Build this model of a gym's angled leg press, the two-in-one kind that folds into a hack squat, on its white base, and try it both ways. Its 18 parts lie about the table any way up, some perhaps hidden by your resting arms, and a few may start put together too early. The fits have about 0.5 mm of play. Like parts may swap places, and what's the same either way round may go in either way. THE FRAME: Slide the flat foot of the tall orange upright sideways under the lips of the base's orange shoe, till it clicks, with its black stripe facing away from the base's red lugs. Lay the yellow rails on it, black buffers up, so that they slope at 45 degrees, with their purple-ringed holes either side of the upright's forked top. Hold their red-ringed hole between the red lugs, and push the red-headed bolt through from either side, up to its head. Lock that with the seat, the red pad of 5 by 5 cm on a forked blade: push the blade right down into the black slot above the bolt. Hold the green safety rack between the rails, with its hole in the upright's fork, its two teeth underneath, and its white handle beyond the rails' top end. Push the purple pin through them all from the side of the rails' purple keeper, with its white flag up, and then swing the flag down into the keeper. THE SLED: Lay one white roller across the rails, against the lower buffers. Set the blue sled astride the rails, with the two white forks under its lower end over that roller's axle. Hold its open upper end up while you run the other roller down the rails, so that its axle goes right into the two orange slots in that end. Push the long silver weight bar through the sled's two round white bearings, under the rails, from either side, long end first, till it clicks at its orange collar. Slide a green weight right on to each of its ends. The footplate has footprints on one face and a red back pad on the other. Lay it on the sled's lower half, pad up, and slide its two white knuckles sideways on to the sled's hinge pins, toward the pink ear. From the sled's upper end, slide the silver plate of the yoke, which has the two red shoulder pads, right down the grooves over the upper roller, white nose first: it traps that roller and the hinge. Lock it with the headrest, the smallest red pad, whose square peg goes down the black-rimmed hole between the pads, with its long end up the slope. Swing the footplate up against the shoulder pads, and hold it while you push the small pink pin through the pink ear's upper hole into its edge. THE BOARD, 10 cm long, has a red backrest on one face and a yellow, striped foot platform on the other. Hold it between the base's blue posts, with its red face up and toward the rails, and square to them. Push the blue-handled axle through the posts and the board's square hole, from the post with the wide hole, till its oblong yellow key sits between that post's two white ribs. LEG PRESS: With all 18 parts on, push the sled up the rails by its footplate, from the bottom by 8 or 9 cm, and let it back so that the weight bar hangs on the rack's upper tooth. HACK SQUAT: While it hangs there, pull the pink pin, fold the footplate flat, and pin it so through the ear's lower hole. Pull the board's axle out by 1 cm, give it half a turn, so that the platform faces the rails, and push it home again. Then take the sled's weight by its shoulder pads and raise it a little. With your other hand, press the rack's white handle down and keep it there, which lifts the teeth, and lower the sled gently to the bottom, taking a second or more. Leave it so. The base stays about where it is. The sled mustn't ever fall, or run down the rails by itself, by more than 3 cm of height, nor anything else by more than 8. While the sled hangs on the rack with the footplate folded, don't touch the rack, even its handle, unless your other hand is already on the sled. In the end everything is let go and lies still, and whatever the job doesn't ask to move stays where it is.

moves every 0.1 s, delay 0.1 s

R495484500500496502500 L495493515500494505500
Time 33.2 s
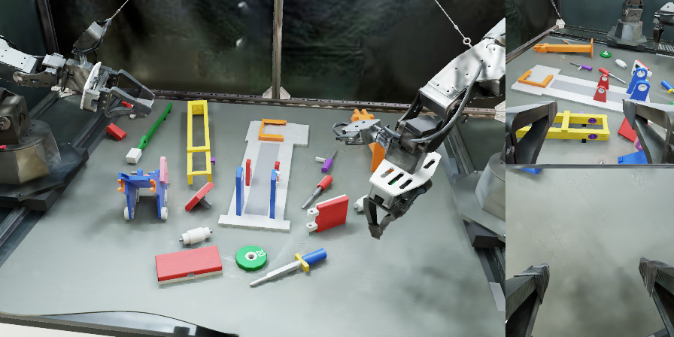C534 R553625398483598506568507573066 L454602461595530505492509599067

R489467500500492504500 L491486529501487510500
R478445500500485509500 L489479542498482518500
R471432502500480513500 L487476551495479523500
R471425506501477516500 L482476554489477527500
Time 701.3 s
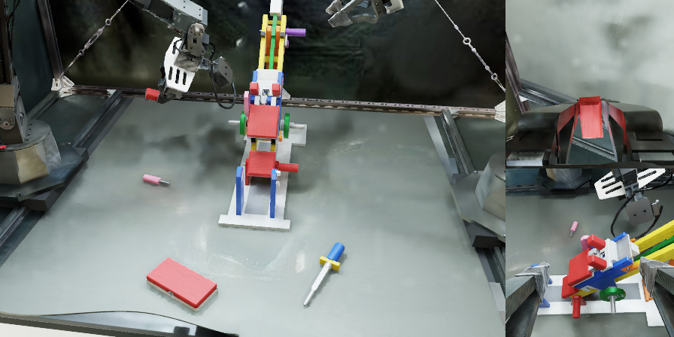C534 R534563462409540508510502600066 L452616500460586532497464593022

R504515495 L554440480519484483490
R501510498 L554443476519483479490
R500509499 L555445473520482476490
R499508499 L557450468520481471490
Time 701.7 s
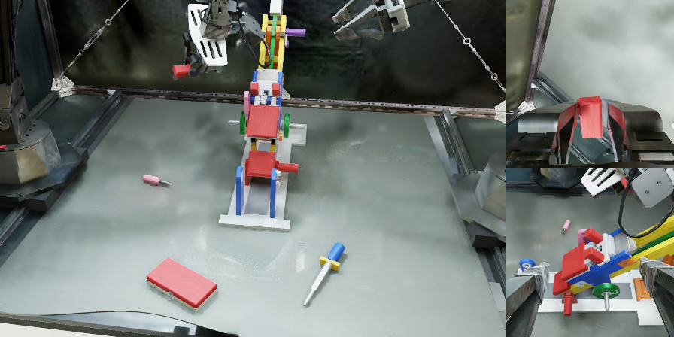C534 R536565461408538512511496599066 L471597492470585544467447578022

R499508499 L558453465520480468490
R499506499 L557461459519476462490
R499506500 L556468455518473458490
R499506500 L550477453515474458490
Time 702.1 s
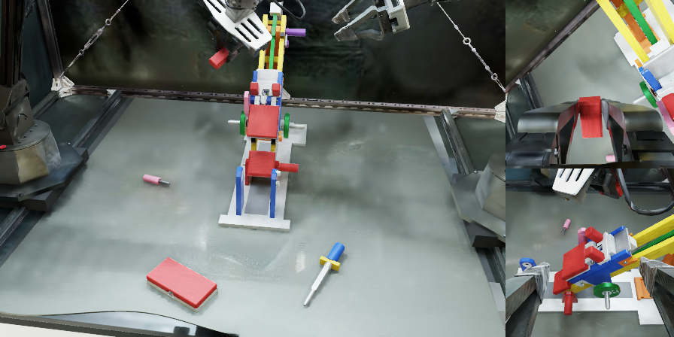C534 R536566460408538512511496599066 L490585479488581558426454549022

R499506499 L543485455513475459490
R499506499 L533490463510481465490
R499506500 L525493470507486472490
R499506500 L515494486504493483490
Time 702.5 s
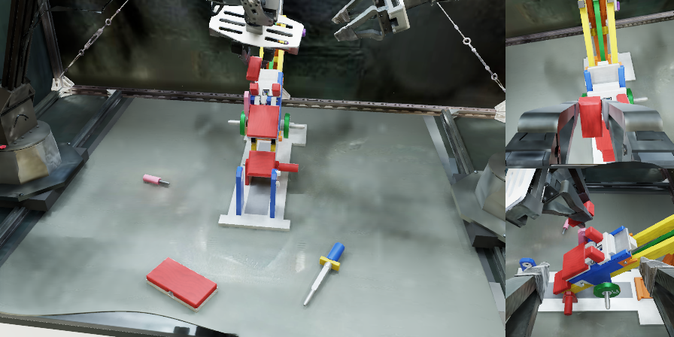C534 R536566460408538512511496599066 L503584464504573568402489518021

R499506500 L509496498502497491490
R499506500 L505497506501499495490
R499506500 L503500509501500496490
R499505499 L501498508
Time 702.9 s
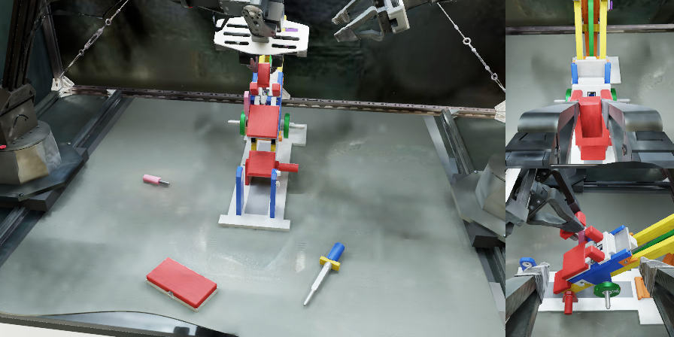C534 R536566460408538511511496599066 L506586462508572569401498514021

R499503499 L500493505
R499502499 L500490502
L500488502501500497490
L500487502501500497490
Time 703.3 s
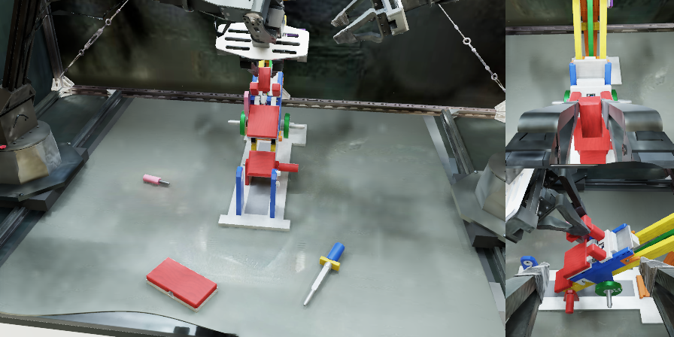C534 R536567460408539511510497599066 L506588464508571570401498514021

L500487502501499497490
L500488501501500497490
L501488501501500497490
L501488502500500497490
L501488502500500497490
L501488501500500497490
L501488501500500497490
L501488501500500497490
L501488501500500497490
L501488501501500496490
L501488501501500496490
L501489501
L500489501
L500489500
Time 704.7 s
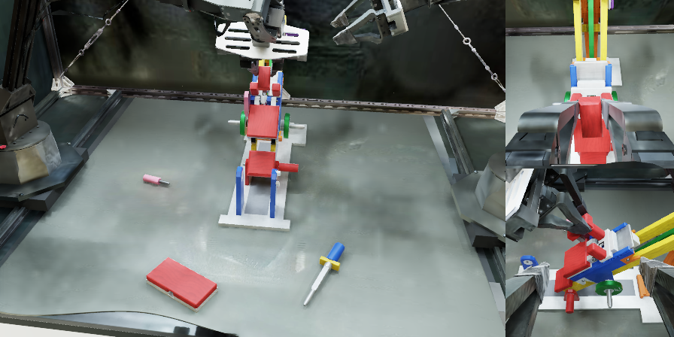C534 R536567460409539511511497599066 L506587464508571570401498513021

L500489500
L500489500
L500489500
L501489500
L500489500
L500490500
L500490499
L500491500
L500491500
L501493502500501498490
L500494504
L500496506500501499490
L500498507500501500490
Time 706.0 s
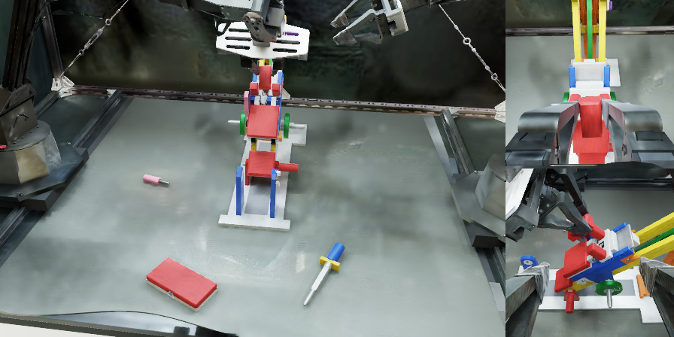C534 R536567460409539511511497599066 L507587464509571570401499514021

L500499508
L499500508500502500490
L499500507
L499499507
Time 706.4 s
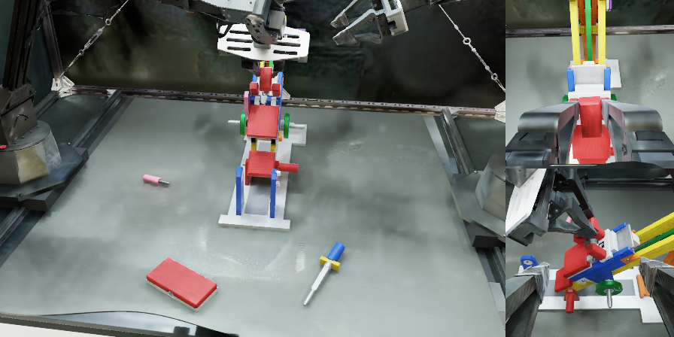C534 R536567460409539511511497599066 L507589466509571570401498515021

L499498506
L499495504
L499493502
L498493502
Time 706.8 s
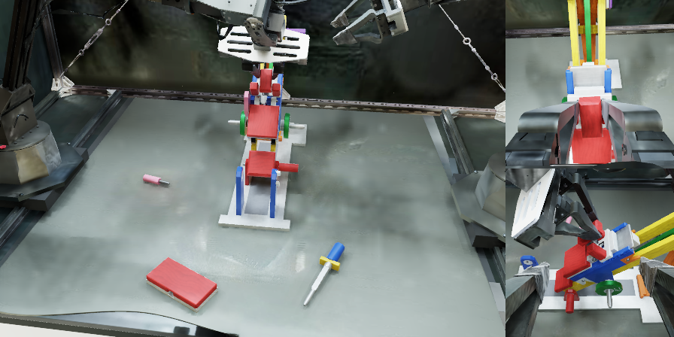C534 R536567460409539511511497599066 L507590468509571570401497515021

L498493502
L499493501
L499493501
L499493501
L499493501
L499493501
L499494501
L499496501
L499496501
L499496501
L499495501
L499495501
L499495501
L499495501
L499495501
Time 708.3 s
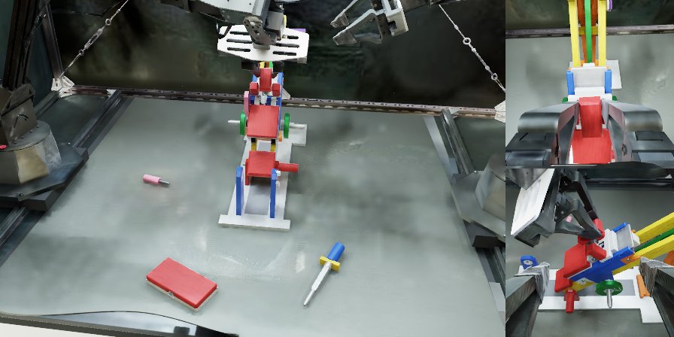C534 R536567460409539511511497599066 L507589468509571570401498515021

L499496501
hold
hold
hold
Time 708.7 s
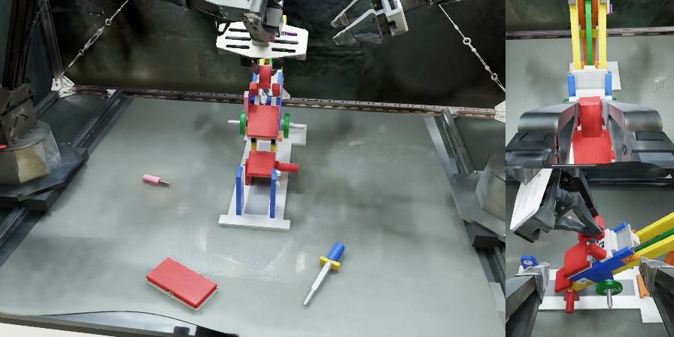C534 R536567460409539511511497599066 L507588468510571570401498516021

hold
L501502502
L501503503
L501504504
L501504505501500501490
L500503503
L500503501
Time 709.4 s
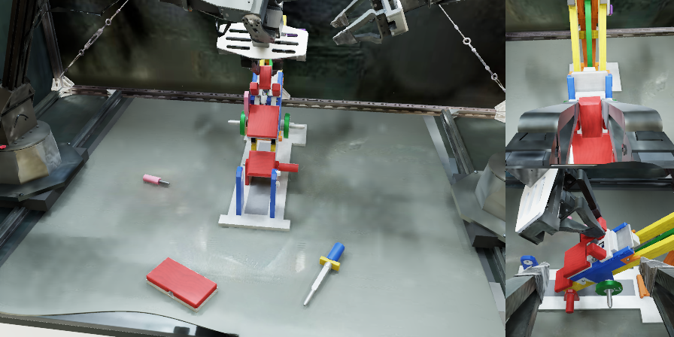C534 R536567460409539511511497599066 L507589469510570570401498516021

L501503500
L501503500
L501503500
L501503500
L500503500
L500503500
L500503500
L501503500
L501503500
L501502500
L501502500
L501502500
L501502500
L501502500
L501502500
L501502500
L500502500
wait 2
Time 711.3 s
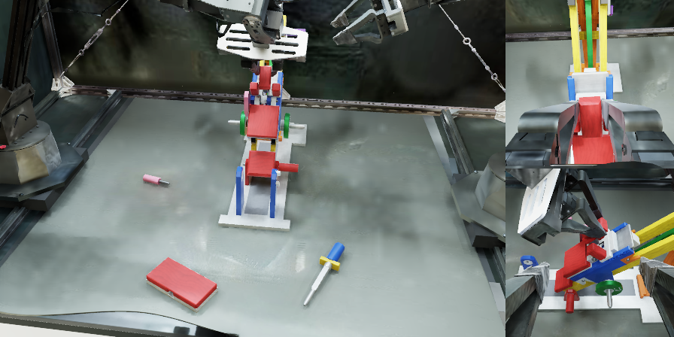C534 R536567460409539511511497599066 L507589470510570571401498516021

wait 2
L501503501
L501505504
L501504503
L500504502
L499503501
L499502500
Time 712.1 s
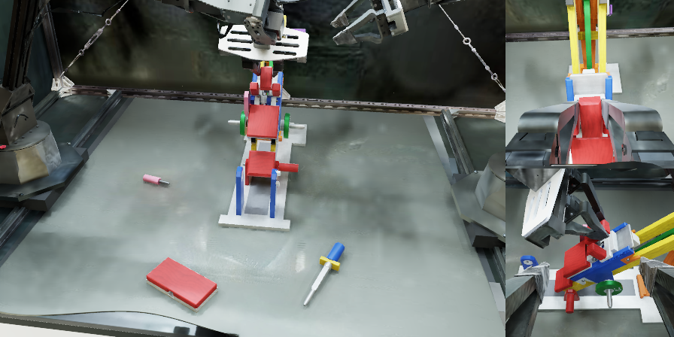C534 R536567460409539511511497599066 L508590470510570570401498516021

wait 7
L500500501
L500502501
L501502501
L500501502
L500502503
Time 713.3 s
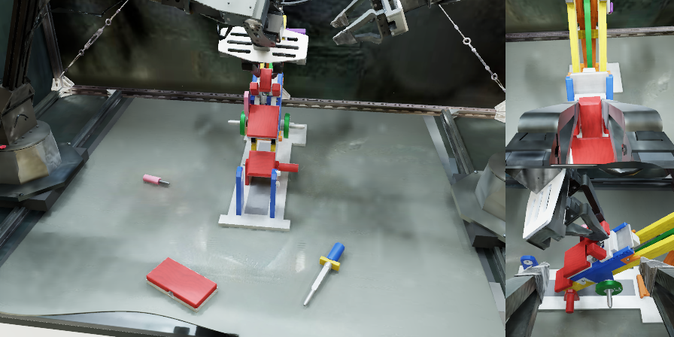C534 R536567460409539511511497599066 L507591470510570571401497516021

L500502503
L501501502
L500501502
L500502503
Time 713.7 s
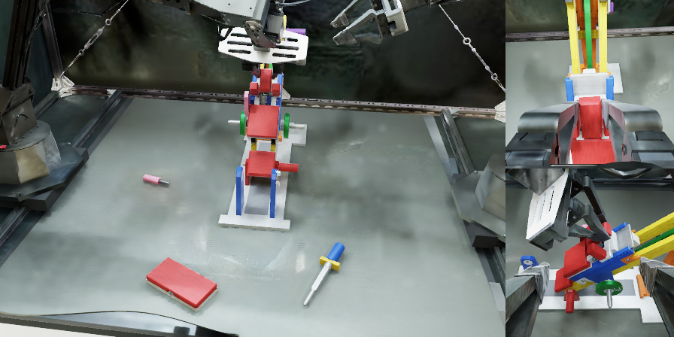C534 R536567460409539511511497599066 L507592471510570571401497516021

L500502504
L501504505
L501505505
L501505505
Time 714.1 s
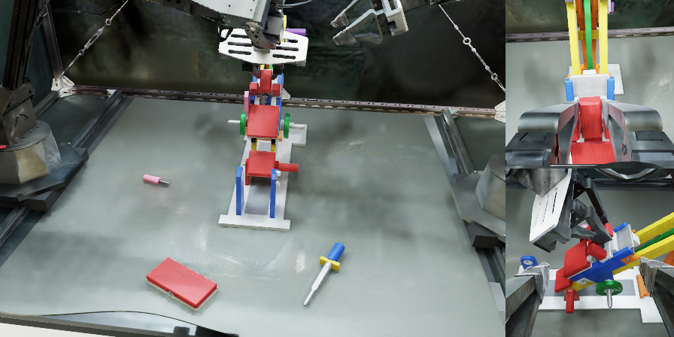C534 R536567460409539511511497599066 L508592472510570571401497517021

L500506507
L501507506
L501506505
L501506505
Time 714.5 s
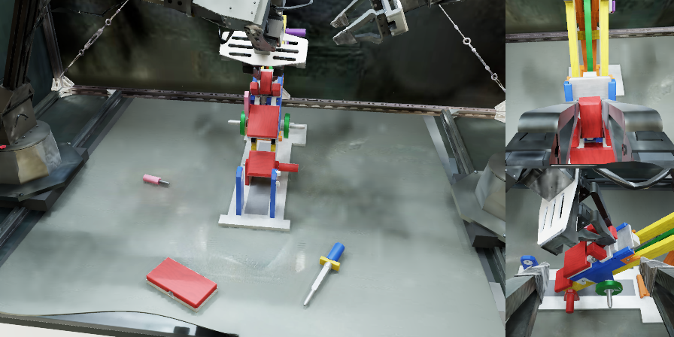C534 R536567460409539511511497599066 L508594474510570571401497516021

L501505505
L501505505
L500505504
L500500500
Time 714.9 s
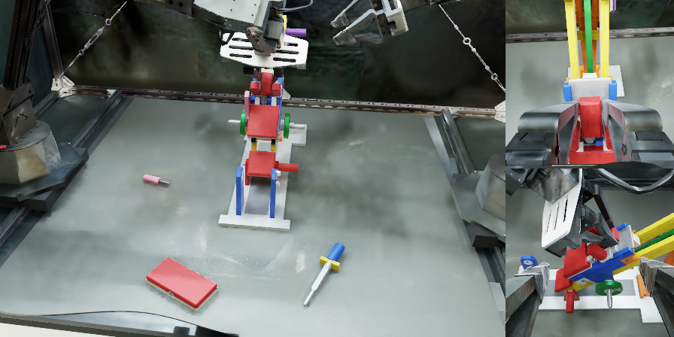C534 R536567460409539511511497599066 L508595474510570571401498517021

L500500500
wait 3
L500501501500500500514
L500501501500500500510
L500501501500500500508
hold
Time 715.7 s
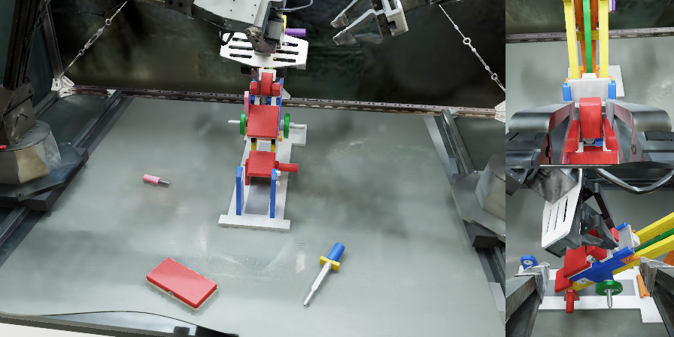C534 R536567460409539511511497599066 L508595475510570571401497517030

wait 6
L499497496
L499493492
L498488487
L499483483
L501479478
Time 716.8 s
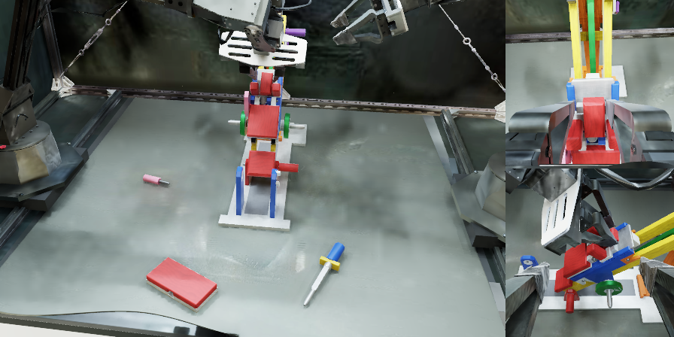C534 R536568460409539511511497599066 L507594474508570571401496515030

L501476475
L501482481
L501489488
L502493493
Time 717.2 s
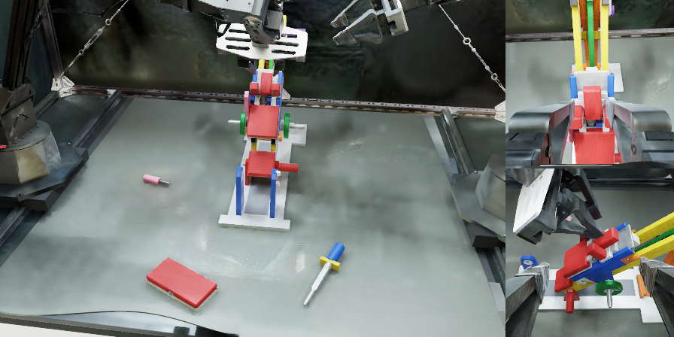C534 R536568460409539511511497599066 L507589468509570571401497515030

L502494495
L502495496
L502495496
L502495496
L502495496
L502495496
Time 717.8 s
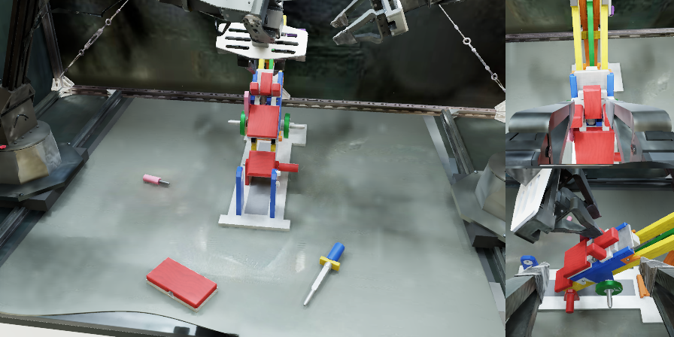C534 R536568460409539511511497599066 L507588468509570571401497515030

L501496496
L500497496
L500498497
L500498498
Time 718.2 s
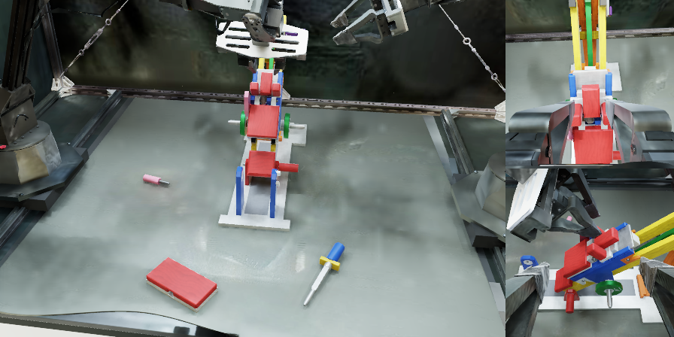C534 R536568460409539511511497599066 L507588467509570571401497516030

L500498499
L500498499
L500498499
L500498499
L501498499
L501498499
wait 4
L499493483498505504536
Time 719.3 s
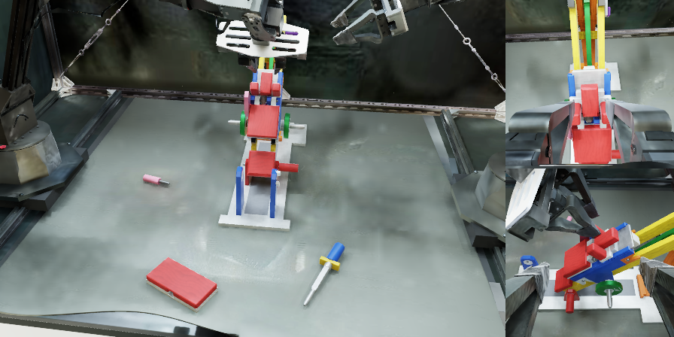C534 R536568460409539511511497599066 L507587467510570571401498516030

L497485467497510508536
L497493443493524517522
L496505429489534524505
L494518422487542527500
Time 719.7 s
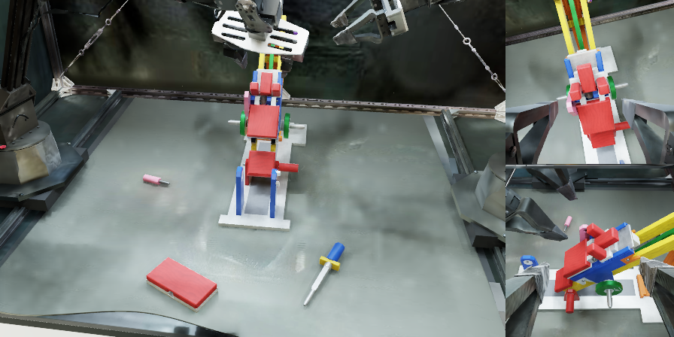C534 R536568460409539511511497599066 L506584454513576564408485536066

L492523422486545527500
L489529424486546525500
L487533425486546522500
L483536428487544520500
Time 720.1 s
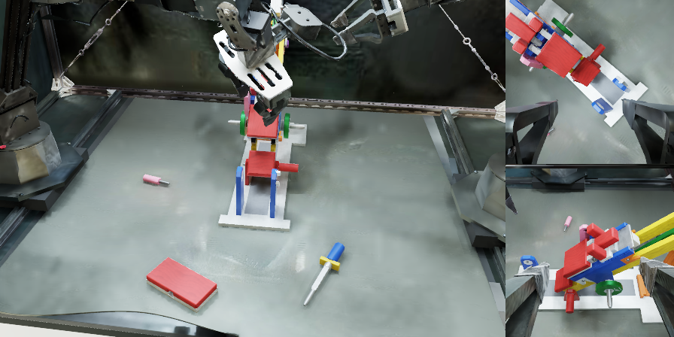C534 R536568460409539511511497599066 L502590427516589542452469582066

L478541429487543519500
L474545433488541517500
L471548436488539515500
L467551440487537513500
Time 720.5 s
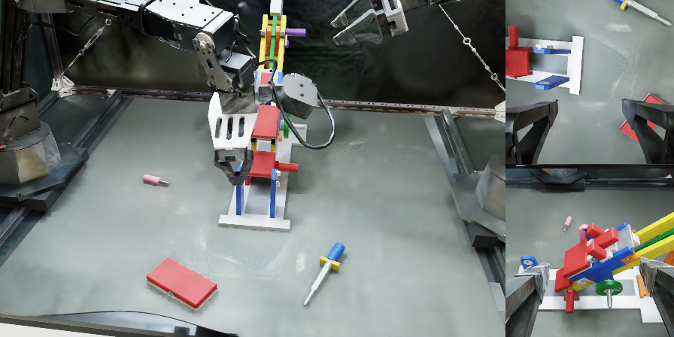C534 R536568460409539511511497599066 L495603402512597520510479597066

L464553442487535513500
L468554454489527510500
L472555465491521508500
L482547481494511505500
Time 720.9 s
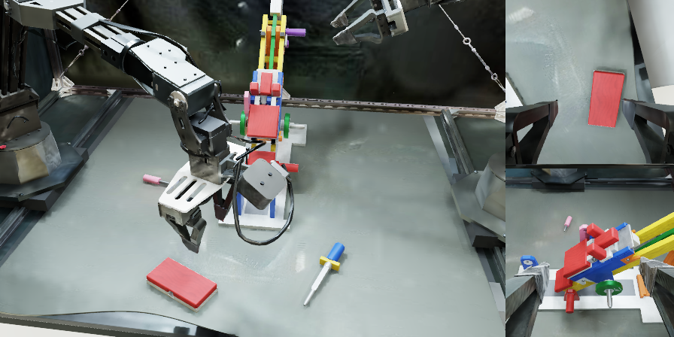C534 R536568460409539511511497599066 L484620383503600503552496585066

L490540492497504503500
L495525498
L497514500
L498508502
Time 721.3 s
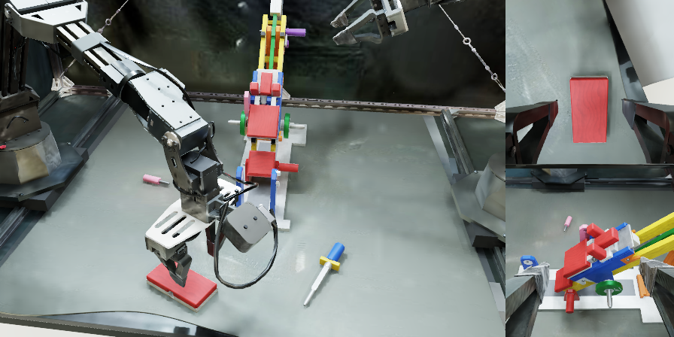C534 R536568460409539511511497599066 L481630379501600499558500581066

L498507502
L498506501
L498506501
L498506502
L498506502
L498506501
L498506502
L498506502
L499504502
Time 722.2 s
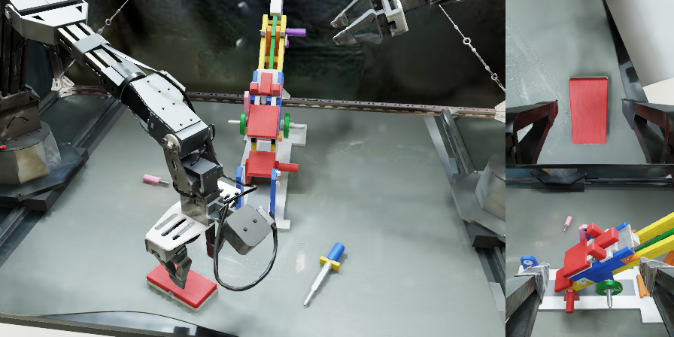C534 R536568460409539511511497599066 L480631379501600498558501581066

L498504501
L498504501
L498504501
L498504501
L498504501
L499503501
L500502501
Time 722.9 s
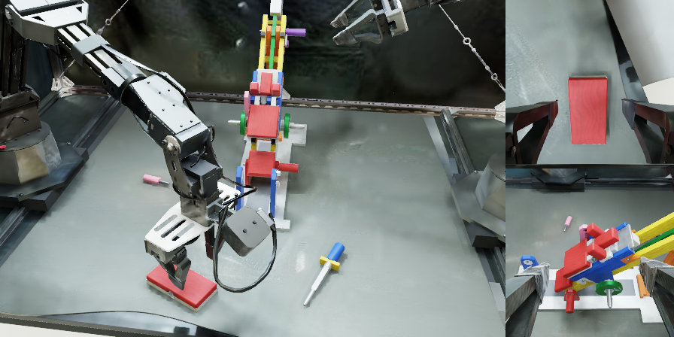C534 R536568460409539511511497599066 L480632379500600499558501581066

L500502501
L500502501
L500502501
L500502501
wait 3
L500504501
L500507501
L500506501
L501506501
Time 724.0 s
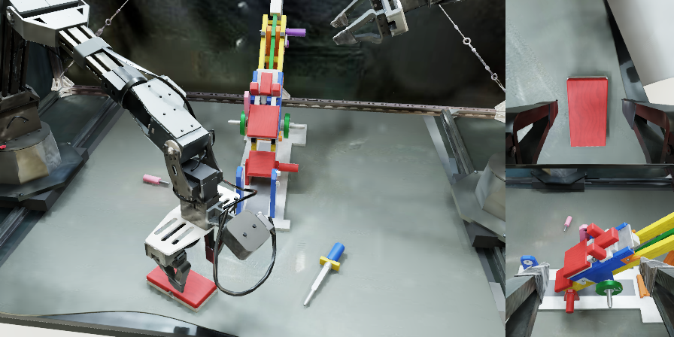C534 R536568460409539511511497599066 L480633379500600499558501581066

L501507501
L500507501
L500507501
L500508500
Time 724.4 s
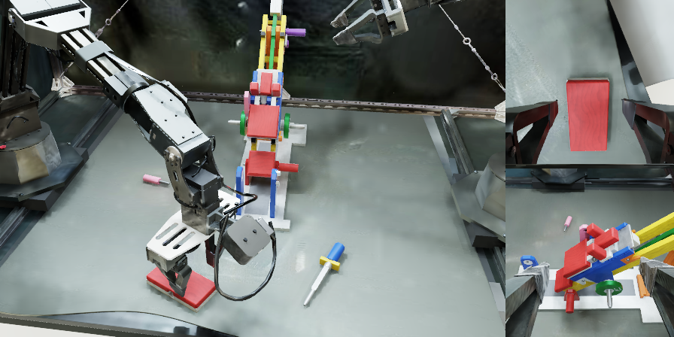C534 R536568460409539511511497599066 L480635379500600499558501582066

L500507500
L500506501
L500507501
L500506501
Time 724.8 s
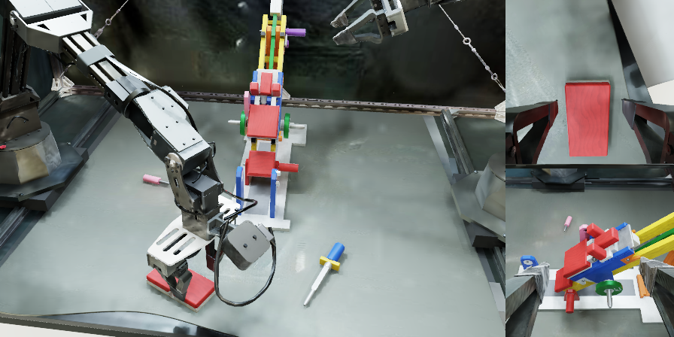C534 R536568460409539511511497599066 L480638379500600498558501582066

L500507501
L501508501
L501506500
L500507501
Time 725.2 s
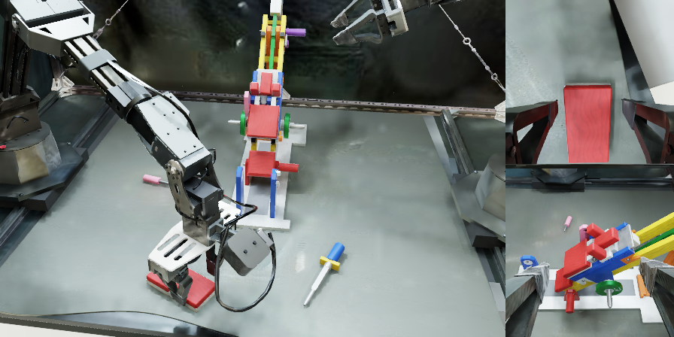C534 R536568460409539511511497599066 L480640379500600498558501582066

L500507500
L500506501
L500507501
L500507501
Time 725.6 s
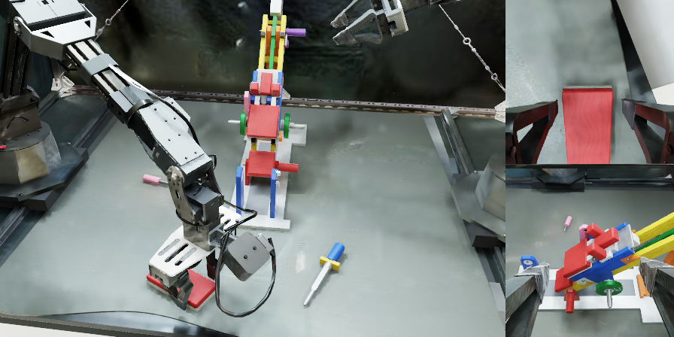C534 R536568460409539511511497599066 L480642379500600498558501582066

L500508501
L500508501
L500505501
L500500500
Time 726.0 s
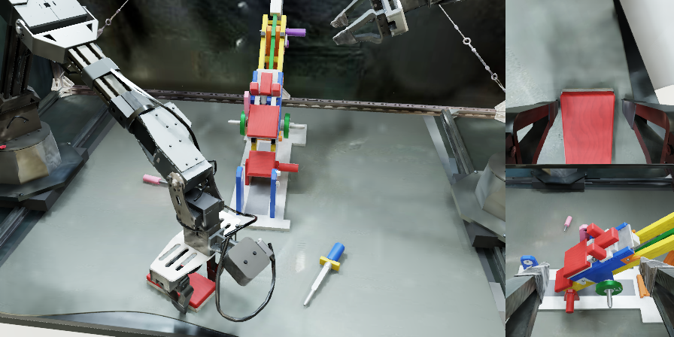C534 R536568460409539511511497599066 L480645379500600498558501582066

hold
L500499500
L500498500
L500497500
L500496499
L500495499
L501495499
L501496498
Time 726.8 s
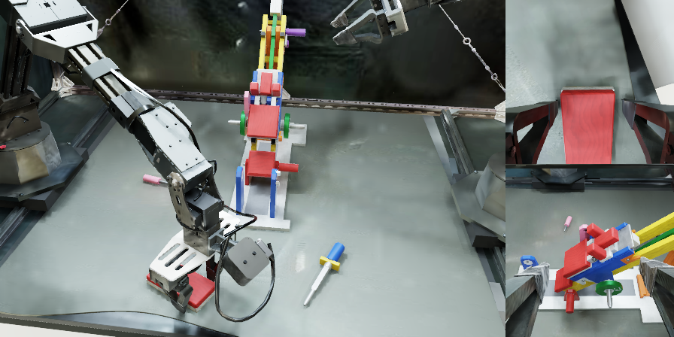C534 R536568460409539511511497599066 L480645379499600499558501582066

L501496498499500499460
L502495498499500499460
L501496498499500499460
L501496498499500499460
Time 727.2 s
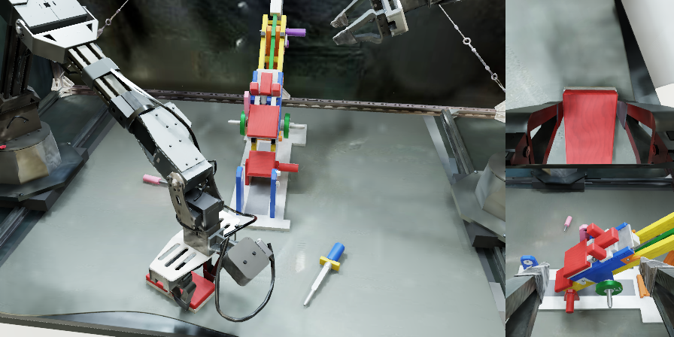C534 R536568460409539511511497599066 L480645379499600499558501582052

L501496498499500499460
L501496498499500499460
L501496498
L501496499
L501496499
L501496499
L501496499
L501496499
L501497499
L501497499
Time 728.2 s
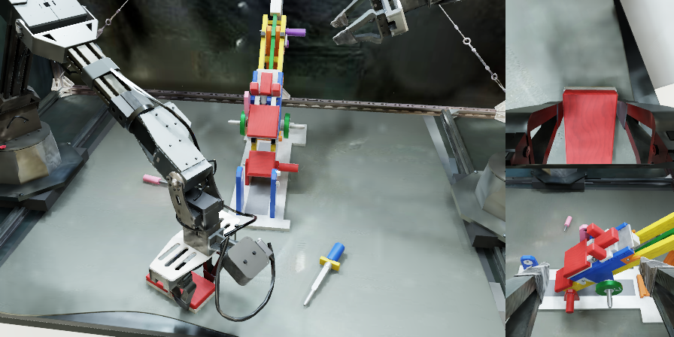C534 R536568460409539511511497599066 L480644379500600498558502582052

L500497499
L501496499
L500497499
L500497499
L500497499
L500497499
L500497499
L500497499
L500498500
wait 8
R501501491488500498470 L501491500
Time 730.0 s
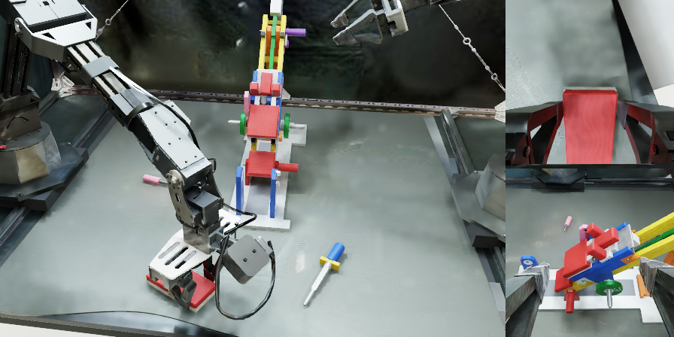C534 R536568460409539511511497599066 L480644379500600498558502582052

R503502482477501496470 L501483500
R497512472464504492482 L502472502499500499490
R491522467455508488500 L504464504498499497490
R486531460452510484500 L505452515497497496490
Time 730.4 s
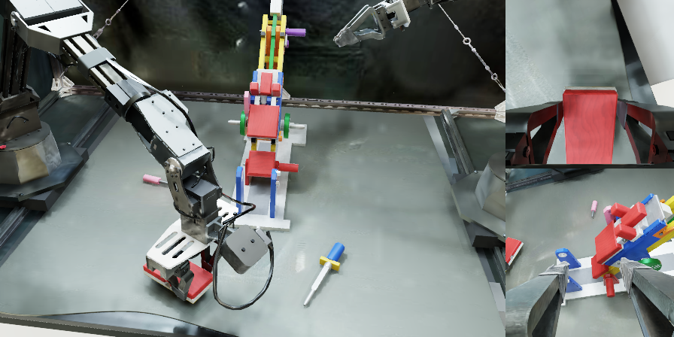C534 R536572454412547500517532593037 L479638380500600498558502582052

R486535457452512480500 L504444527497495495490
R488538455454515477500 L500440540497493495490
R489539454456517475500 L496440547498493495490
R492540453461519472500 L490443550498493494490
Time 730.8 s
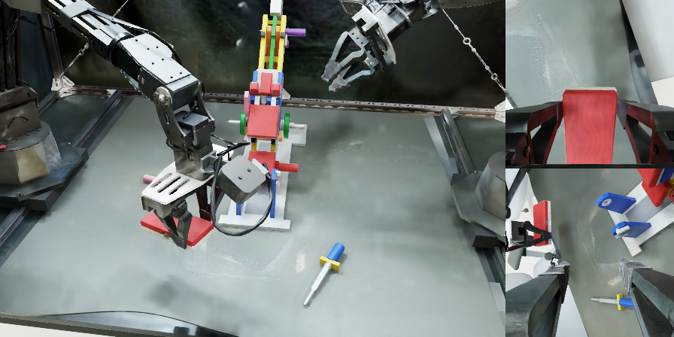C534 R531586438425563481547572550037 L479617389506600494553502585052

R496542453464521469500 L486446552498493494490
R500544452468523467500 L480452554498492494490
R504545452471524466500 L476456556498492494490
R508548452476526465500 L472464554498492494490
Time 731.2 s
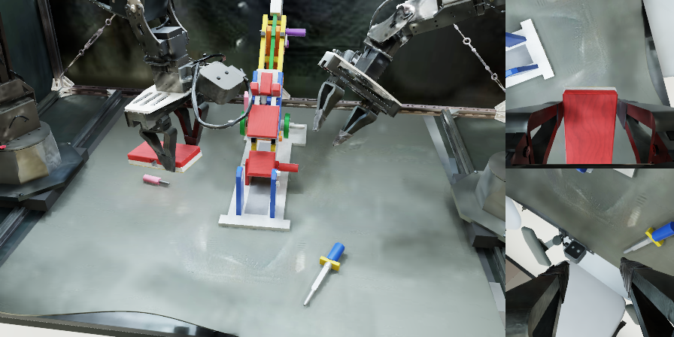C534 R530602421445577466583556494037 L474597407515598491545501589052

R513553453480528463500 L470469553498491494490
R517556460486524467500 L473480543499493495490
R518555467491520472500 L477488534500494497490
R513545482496512483500 L488499519501497500490
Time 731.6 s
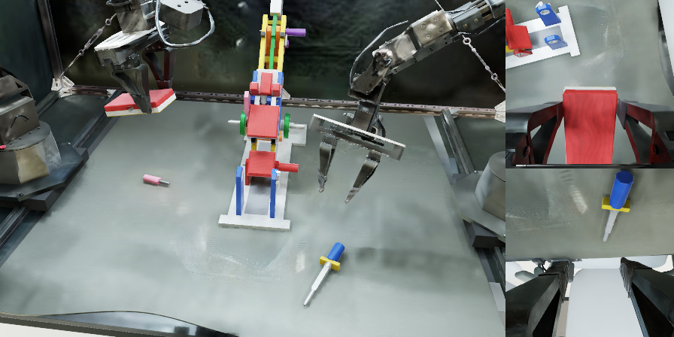C534 R534620405469586460588511454037 L463584425525596490537500593052

R510536491500505492500 L497504508
R506520498501501497500 L502508502
R505509499 L503508501
R504503499 L504507501
